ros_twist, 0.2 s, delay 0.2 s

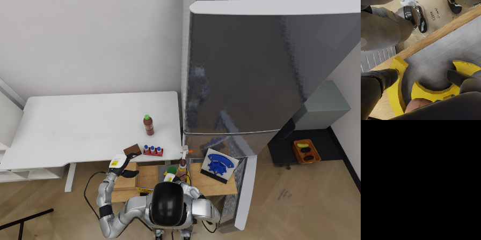R 172 -23 -40, -11 -25 -96, 41 87 -27, 73, tips -18 80 195, -20 167 201, -18 100 111, -38 101 108, -57 105 101. L 262 217 147, 28 -69 -67, 95 13 27, 85, tips 10 73 198, 10 174 200, 12 102 112, 31 108 109, 50 113 101. Camera -126 -32 1278, 53 0 -85, 4 -100 2

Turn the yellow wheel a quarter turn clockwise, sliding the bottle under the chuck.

right_twist: {linear: {x: -0.003, y: -0.002, z: 0.000}, angular: {x: 0.00, y: 0.00, z: 0.00}}
right_gripper: {position: 0.080}
right_thumb: {thumb_x: 0.000, thumb_y: 0.000, thumb_z: 0.000}
right_index: {index_x: 0.000, index_y: 0.000, index_z: 0.000}
right_middle: {middle_x: 0.000, middle_y: 0.000, middle_z: 0.000}
right_ring: {ring_x: 0.000, ring_y: 0.000, ring_z: 0.000}
right_little: {little_x: 0.000, little_y: 0.000, little_z: 0.000}
left_twist: {linear: {x: 0.000, y: 0.000, z: 0.000}, angular: {x: 0.00, y: 0.00, z: 0.00}}
left_gripper: {position: 0.092}
left_thumb: {thumb_x: 0.000, thumb_y: 0.000, thumb_z: 0.000}
left_index: {index_x: 0.000, index_y: 0.000, index_z: 0.000}
left_middle: {middle_x: 0.000, middle_y: 0.000, middle_z: 0.000}
left_ring: {ring_x: 0.000, ring_y: 0.000, ring_z: 0.000}
left_little: {little_x: 0.000, little_y: 0.000, little_z: 0.000}
